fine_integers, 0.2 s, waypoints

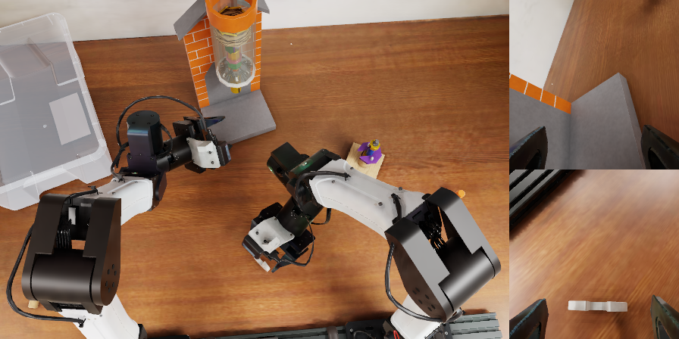R 169 -3 69, -46 53 -72, 77 64 -2, 66. L 421 62 103, 48 -81 -34, -73 -16 -67, 60. Camera 23 29 893, 37 -3 -93, -8 -100 0
16851,-264,6856,-10243,-21768,-3936,6601,42107,6249,10270,15063,-19461,17227,5968

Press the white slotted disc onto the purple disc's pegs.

16668,-166,7147,-10038,-21787,-4123,6648,42112,6244,10261,15079,-19456,17205,5976
